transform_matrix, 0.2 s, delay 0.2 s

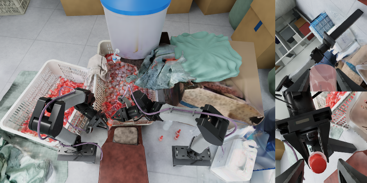R 139 106 536, -12 88 -45, 53 -33 -78, 41. L 96 149 497, -48 -79 -39, 68 -5 -73, 29. Camera -164 -1 1324, 50 0 -86, 3 -100 2
right matrix: 0.840 0.528 -0.122 0.139 0.336 -0.330 0.882 0.106 0.426 -0.782 -0.455 0.536; gripper: 0.041
left matrix: -0.561 0.677 -0.477 0.096 0.614 -0.047 -0.788 0.149 -0.556 -0.735 -0.389 0.497; gripper: 0.029

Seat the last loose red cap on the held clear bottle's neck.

right matrix: 0.652 0.625 -0.429 0.144 0.648 -0.166 0.743 0.105 0.393 -0.763 -0.513 0.549; gripper: 0.042
left gripper: 0.000
